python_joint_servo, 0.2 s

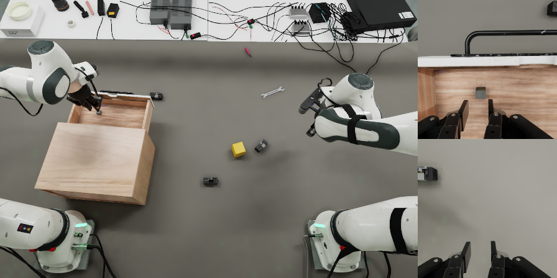R joints 14 -14 -4 -159 -2 145 -33, 376 -456 143, 1 0 -100, 72 -70 1, 31. L joints -12 -4 3 -142 0 139 -4, 462 449 176, 0 -1 -100, -8 -100 1, 30. Camera -54 -17 1074, 39 -1 -92, 0 -100 1
right.servo_j([0.240, -0.253, -0.072, -2.769, -0.036, 2.528, -0.581])
right.gripper.move(0.031)
left.servo_j([-0.201, -0.068, 0.044, -2.483, -0.001, 2.422, -0.077])
left.gripper.move(0.030)

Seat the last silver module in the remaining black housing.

right.servo_j([0.233, -0.286, -0.074, -2.772, -0.044, 2.489, -0.582])
left.gripper.move(0.031)
